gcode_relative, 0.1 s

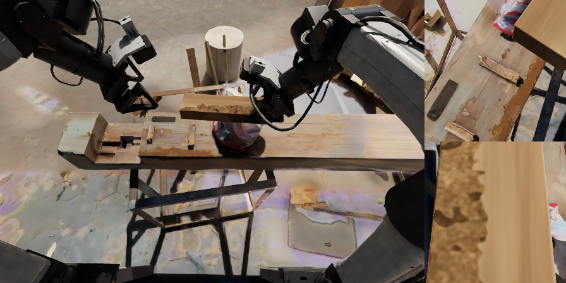R 364 -123 206, 2 63 -77, 99 -10 -6, 56. L 385 125 248, 28 -52 -81, -87 -50 2, 97. Camera 53 -39 585, 50 2 -86, 2 -100 -1

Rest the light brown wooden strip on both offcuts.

T1 G91 G1 X-0.7 Y5.7 Z0.0 A0.0 B0.1 C0.3 S15.1
T2 G91 G1 X0.4 Y0.3 Z1.9 A-0.8 B-0.4 C-3.7 S97.9
